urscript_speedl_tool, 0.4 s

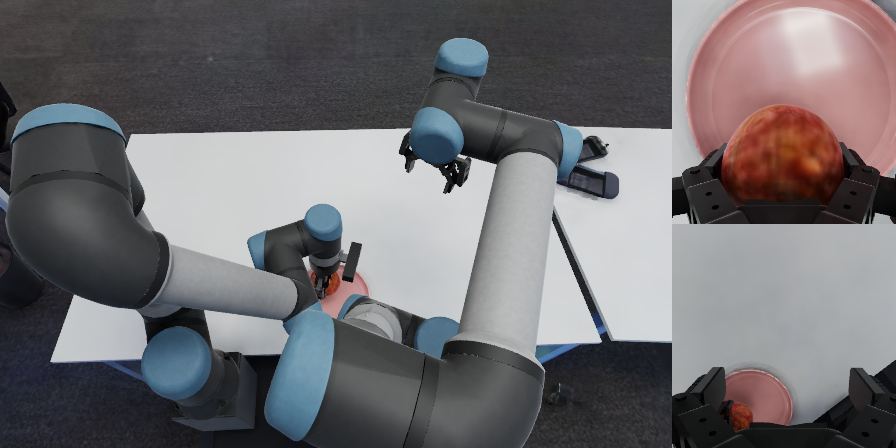R 202 637 534, 3 100 1, 78 -1 -63, 85. L -21 930 429, 0 100 0, -25 0 -97, 67. Camera 999, 1 84 55, 100 -1 0

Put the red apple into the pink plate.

speedl(in_tool([0.000, 0.000, 0.000, 0.00, 0.00, 0.00]), a=5) # right
rq_move(0) # right
speedl(in_tool([0.000, -0.001, 0.017, 0.00, 0.00, 0.00]), a=5) # left
rq_move(173) # left
